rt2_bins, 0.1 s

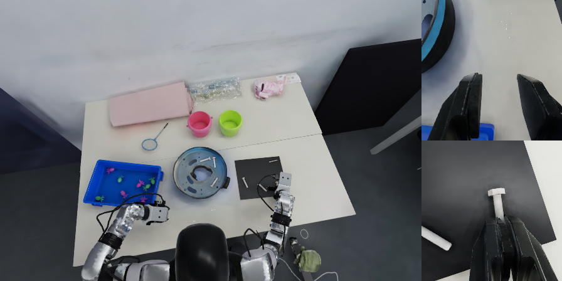R 289 -332 16, 50 -13 -86, -26 -97 0, 8. L 199 149 109, 3 -61 -79, -98 15 -16, 31. Camera 40 -27 1061, 44 -2 -90, -7 -100 -2

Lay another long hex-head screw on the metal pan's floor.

0 128 136 139 126 123 139 255 128 128 128 128 128 128 156
